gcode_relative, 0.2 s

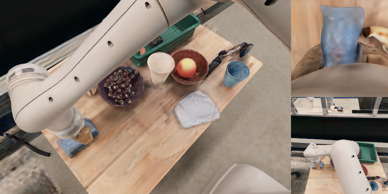R 598 196 27, 0 0 -100, 100 -4 0, 58. Camera 336 192 616, 30 -35 -89, -76 -65 0

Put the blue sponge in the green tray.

G91 G1 X1.9 Y-12.6 Z29.7 A0.0 B0.0 C0.0 S17.4
